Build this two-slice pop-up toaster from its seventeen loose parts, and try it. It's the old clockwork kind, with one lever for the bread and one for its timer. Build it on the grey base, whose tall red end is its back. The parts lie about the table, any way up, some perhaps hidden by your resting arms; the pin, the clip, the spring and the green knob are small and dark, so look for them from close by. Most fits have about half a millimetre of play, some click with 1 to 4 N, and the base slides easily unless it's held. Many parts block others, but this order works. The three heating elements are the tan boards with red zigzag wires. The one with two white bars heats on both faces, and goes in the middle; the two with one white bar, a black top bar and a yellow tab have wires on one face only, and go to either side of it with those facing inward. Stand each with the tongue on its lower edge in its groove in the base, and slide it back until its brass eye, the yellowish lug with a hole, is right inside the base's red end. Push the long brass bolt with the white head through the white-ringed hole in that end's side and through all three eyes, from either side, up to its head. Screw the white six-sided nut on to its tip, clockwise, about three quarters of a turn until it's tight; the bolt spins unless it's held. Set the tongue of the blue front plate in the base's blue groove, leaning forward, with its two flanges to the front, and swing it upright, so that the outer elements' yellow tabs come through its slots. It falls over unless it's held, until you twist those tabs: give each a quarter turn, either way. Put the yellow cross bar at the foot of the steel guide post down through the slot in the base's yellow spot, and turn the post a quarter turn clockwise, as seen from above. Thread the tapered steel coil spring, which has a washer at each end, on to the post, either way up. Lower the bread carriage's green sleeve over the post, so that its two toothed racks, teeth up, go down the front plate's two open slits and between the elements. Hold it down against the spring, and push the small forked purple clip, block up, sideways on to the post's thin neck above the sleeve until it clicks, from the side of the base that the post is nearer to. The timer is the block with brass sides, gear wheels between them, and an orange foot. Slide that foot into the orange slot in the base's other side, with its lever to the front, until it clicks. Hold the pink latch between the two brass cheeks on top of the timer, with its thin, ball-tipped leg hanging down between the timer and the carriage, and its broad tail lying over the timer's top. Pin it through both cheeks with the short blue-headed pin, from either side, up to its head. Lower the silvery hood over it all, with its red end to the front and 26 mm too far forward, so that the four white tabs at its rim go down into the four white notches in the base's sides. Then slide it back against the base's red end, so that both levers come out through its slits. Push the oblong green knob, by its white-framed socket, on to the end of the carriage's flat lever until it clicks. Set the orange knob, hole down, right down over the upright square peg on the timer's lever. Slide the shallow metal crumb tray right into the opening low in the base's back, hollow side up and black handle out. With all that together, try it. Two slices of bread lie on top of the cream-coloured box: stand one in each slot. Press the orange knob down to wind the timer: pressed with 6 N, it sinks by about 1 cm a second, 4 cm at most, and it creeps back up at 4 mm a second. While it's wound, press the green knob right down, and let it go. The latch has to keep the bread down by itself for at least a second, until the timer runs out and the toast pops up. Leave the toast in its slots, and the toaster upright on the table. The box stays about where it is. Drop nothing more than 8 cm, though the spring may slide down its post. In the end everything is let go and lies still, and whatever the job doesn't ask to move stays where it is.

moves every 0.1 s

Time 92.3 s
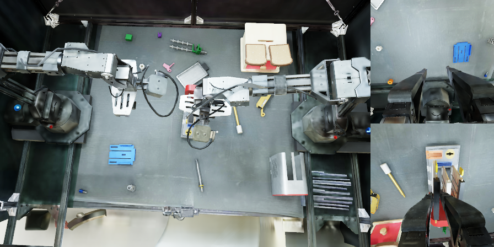C575 R509723317500600499401500514009 L455699319507600500494500400031

R500524505 L504494503
R503515504 L504494503
R503507504 L504494503
R503503503 L503495502
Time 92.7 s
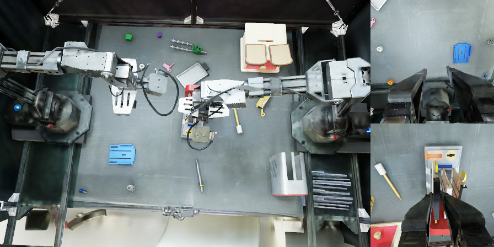C575 R509728317500600499401500511009 L455699320508600500495500400031

R504503502 L502497501
R503502502 L501498501
R503502502
R503502502
R503502502
R504502502
R503502502
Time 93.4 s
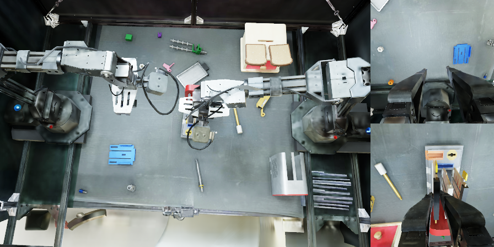C575 R509729318501600499401501512009 L456698320508600500495500400031

R502501501
R502500500
R502500500
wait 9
R500502501
R500505501501499501492
R500505501
R499504501
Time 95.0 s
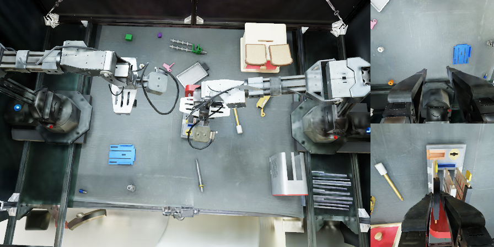C575 R510730318501600499401501512009 L456698320509600500495500400031

R499502500
hold
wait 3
R499501500
R499503499
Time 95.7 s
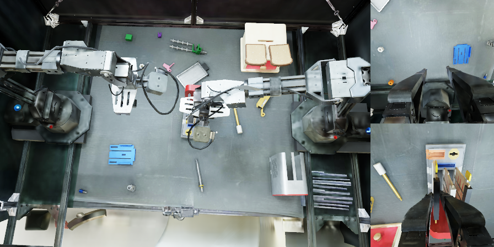C575 R510731318501600499401501512009 L456698320509600500495500400031

R500504499
R500505499
R500504499
R500503499
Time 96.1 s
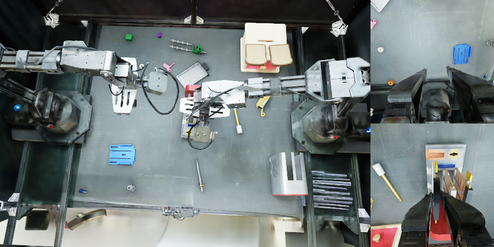C575 R510732318500600499401500512009 L456698320509600500495500400031

R500502499
hold
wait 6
R500501499
R500502500
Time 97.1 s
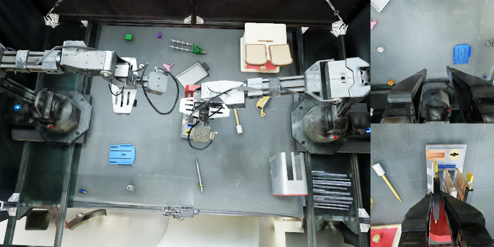C575 R510732318501600499401501512009 L456698320509600500495500400031

R500504500
R500505500
R500505500
R500506500
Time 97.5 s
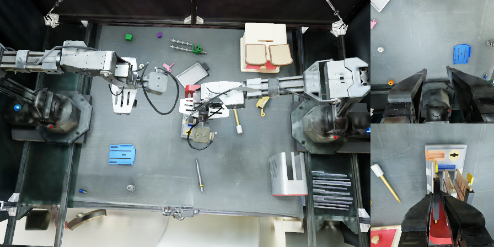C575 R509734318501600499401501512009 L456698320509600500495500400031

R500504500
R501503500
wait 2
R501501502
R501501503
R501501504
R501501506
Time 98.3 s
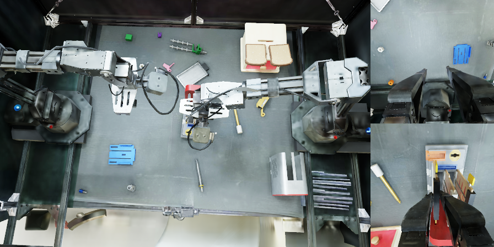C575 R509734318501600499401501511009 L456698320509600500495500400031

R501501507
R502501508
R501500510
R501500511
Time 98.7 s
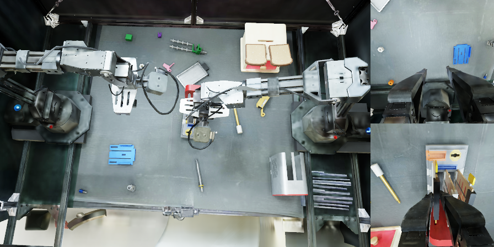C575 R510734319501600499401501511009 L456698320509600500495500400031

R501500513
R501500514
R501500515
R502500516
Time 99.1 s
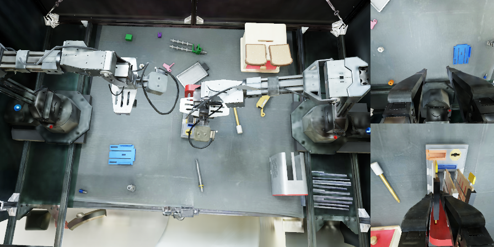C575 R510734320501600499400501510009 L456698320509600500495500400031

R502500517
R501500515
R502500515
R502500514
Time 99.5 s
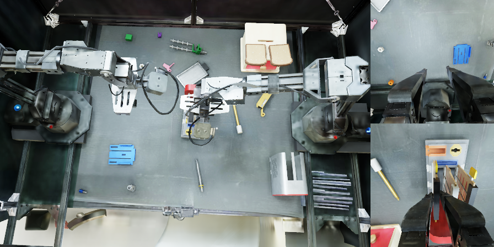C575 R510734322501600499401501510009 L456698320509600500495500400031

R501500512
R501500510
R501500508
R501500507
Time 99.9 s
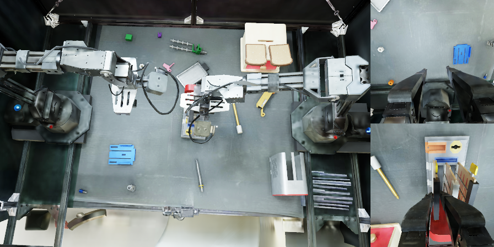C575 R510734323501600499401501510009 L456698320509600500495500400031

R501500506
R501500505
R501500505
R501500504
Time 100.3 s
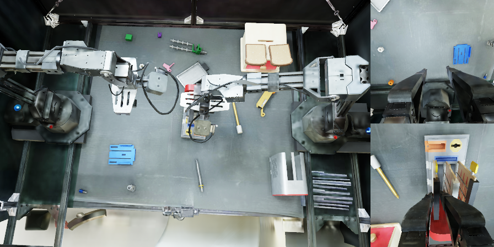C575 R510734324501600499401501511009 L456698320509600500495500400031

R501500504
R501500504
R501500503
R501500503
R501500503
R501500503
R501499503
R501500502
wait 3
R500499500500501500514
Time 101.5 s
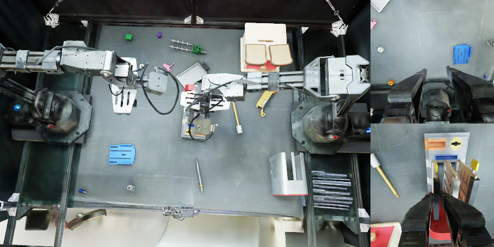C575 R510734325501600499401501511010 L456698320509600500495500400031

R500499500500501501511
R498487499499501502508
R494474495499500503500
R493467492499499504500
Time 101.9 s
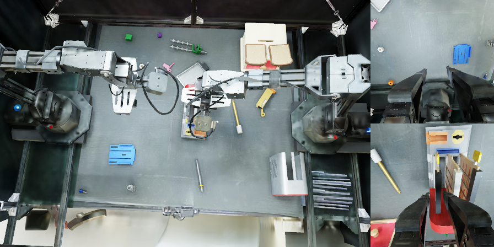C575 R511732327502600500401501512019 L456698320509600500495500400031

R493466492499499504500
R498471490500505502500
R503476488501511500500
R507481482503522500500
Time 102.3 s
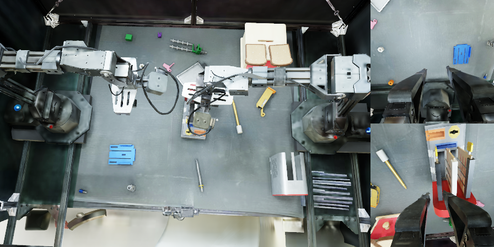C575 R512725328503600501402502521019 L456698320509600500495500400031

R510484475505530500500
R512490470506534501500
R515496470507536501500
R516500471507537503518
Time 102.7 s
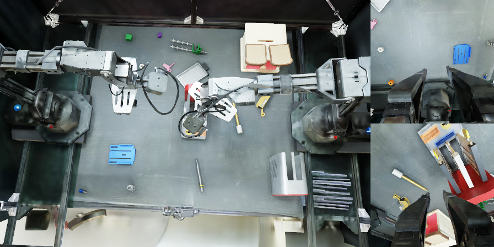C575 R518723322507599510426498567023 L456698320509600500495500400031

R517503472507537504518
R516505473508536506510
R516506474508536507500
R516508475508535508500
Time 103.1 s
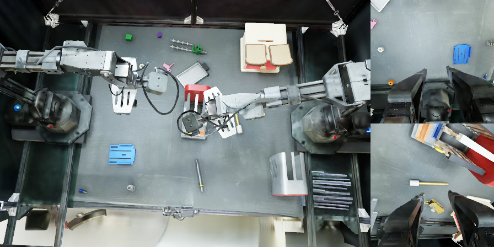C575 R525726316509598518469485594036 L456698320509600500495500400031

R516509475508535509500
R516509477509535511500
R516509478509534512500
R515510480508533513500
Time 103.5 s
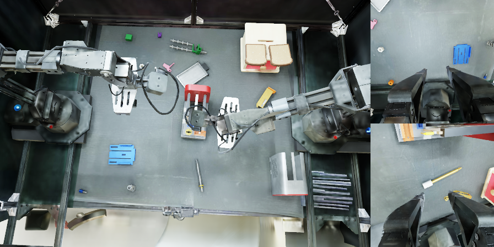C575 R531731311508596527519472594036 L456698320509600500495500400031

R515510481508533514500
R514511483507532515500
R515512484507532516500
R514513486507531517500
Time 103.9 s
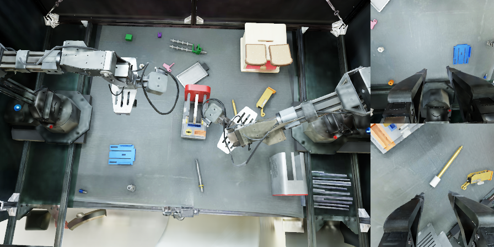C575 R536735309506594534559469575036 L456698320509600500495500400031

R514514487506531518500
R513515489505529518500
R512516491505528518500
R511517493504524517500
